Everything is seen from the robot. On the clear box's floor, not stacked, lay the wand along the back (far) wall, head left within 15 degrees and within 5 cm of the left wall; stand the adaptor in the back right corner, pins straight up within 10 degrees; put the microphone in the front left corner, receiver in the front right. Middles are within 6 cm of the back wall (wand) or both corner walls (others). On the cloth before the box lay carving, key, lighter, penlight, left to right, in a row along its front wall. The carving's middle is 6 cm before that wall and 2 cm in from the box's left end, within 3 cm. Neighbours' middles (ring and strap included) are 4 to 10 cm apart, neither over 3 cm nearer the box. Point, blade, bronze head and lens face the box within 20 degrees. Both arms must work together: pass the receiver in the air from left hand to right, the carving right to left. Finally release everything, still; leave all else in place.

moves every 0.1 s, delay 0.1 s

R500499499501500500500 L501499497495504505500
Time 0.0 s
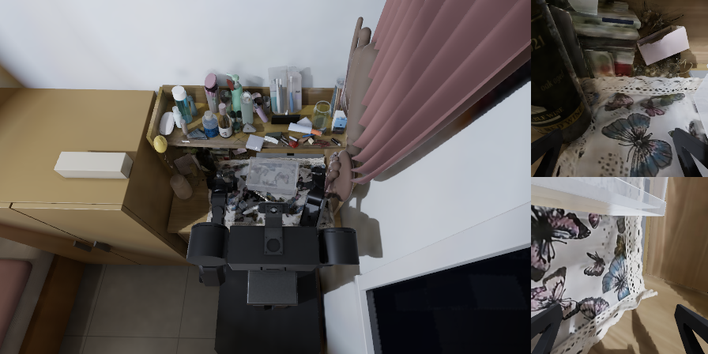C563 R563806410500562578503422562099e548803308 L447807413500538593600500500099e435801293

R498499497502499500500 L503498494491507511500
R498499495505499500495 L502491495492510514500
R497501492507498500495e513503476 L507489497493511513500
R499506488507499501492e516503470 L508489500494512513493
R503505487507498496495 L509490501495513513493
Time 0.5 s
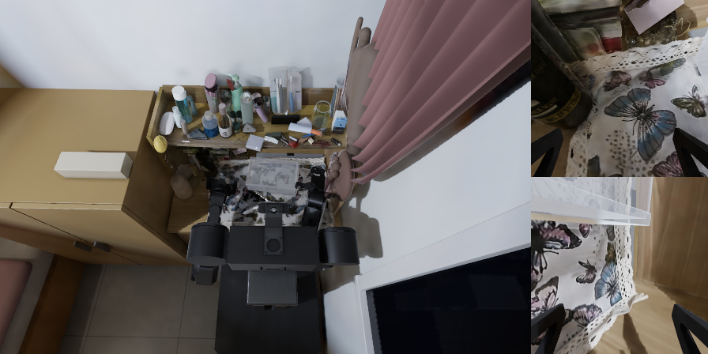C563 R563805409499552586500414552091e550804300 L448810409504558581596521480094e425799296

R495502489509497498491 L508492501495513512492
R492503490510497500494e509499469 L509494500494513512500
R493507487509498501491e512498468 L510495500495514512494
R495510486508496498494 L511496501495515511500
R489510487508496500490 L510498500494516510493
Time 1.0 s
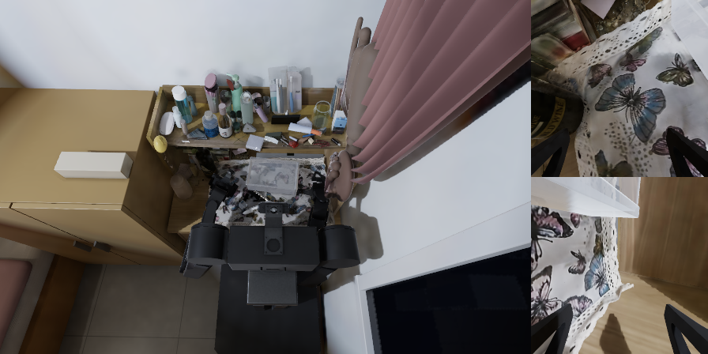C563 R563802405497533594497406533077e554803288 L451811407508569572583534457085e415794303

R489513487507498502494 L509499501495516509495
R491513486506500505491e511495475 L507502502495516509494
R494513485505501507494e513495477 L507506501493516509500
R491512485504499506490 L505509502493516509493
R489511486503500510494 L505509502494517508495
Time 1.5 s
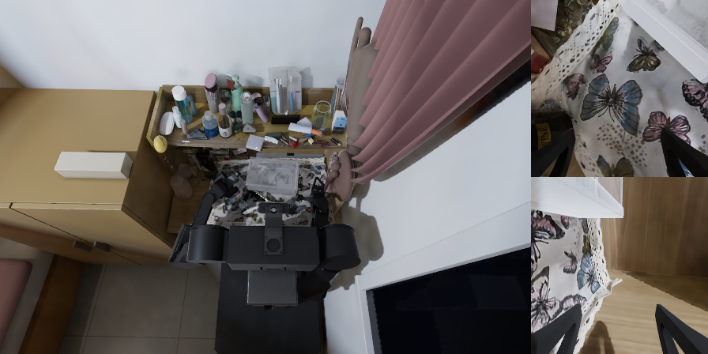C563 R562802400497516599503401516062e556801276 L456812406517578560560540431074e406788313

R492509485503502513491e502495481 L504510501494517507493
R497509483503504514494e504494480 L504510502494517506500
R496510481501502513490 L504511503495517505493
R493508483501502517494 L504512504495517505500
R497504483502504519491e498494482 L504513502495517504494
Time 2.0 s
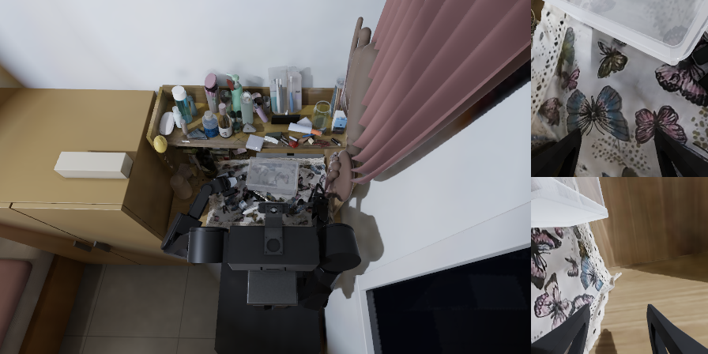C563 R562802393501505600533406505045e555799267 L460817405527586544527537411062e400781324

R502504482501506520494e502493482 L504511503495517503500
R502504482500503516492 L501510501495516503495
R497500485501502518500 L501509501495516502500
R499495487501504519494e502494487 L501508498494516502495
R502495487499505519500e506494486 L501506498494516503500
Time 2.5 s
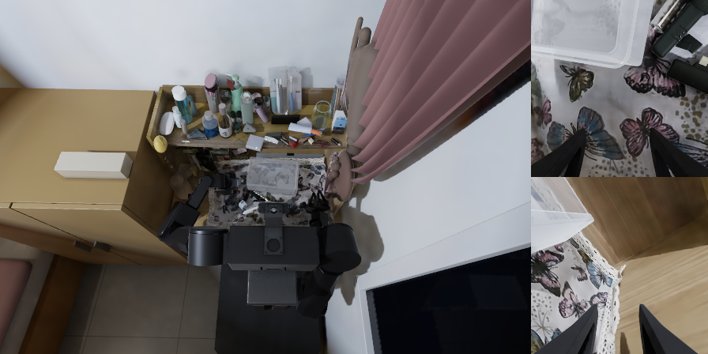C563 R564802386508504600561421498034e554796262 L463821403536589527499529404055e398775333

R498495487498501517495 L502503497493516501500
R492492491499500518500 L501502497493516501500
R494490492498502519500e505496492 L500502495492515500500
R497492492496504519500e507496492 L500500493491515500500e496475527
R492491493496501517500 L500499491491515500500e496472528
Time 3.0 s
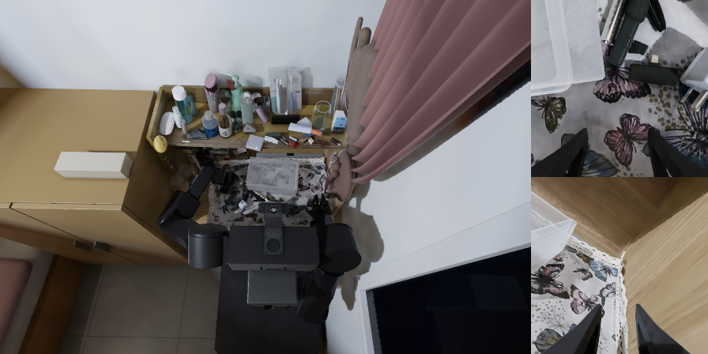C563 R567800382513511599583445495030e554795258 L466821398543590502471517406053e398768344

R487489496496500518500 L496497491491515501500
R489489497495502518500e504499499 L498497489490514499500
R493489497494504518500e505500500 L502496487489514497500e503476525
R486488498494501517500 L505493488489514496500e502468529
R486487499496500515500 L500493491492514498500
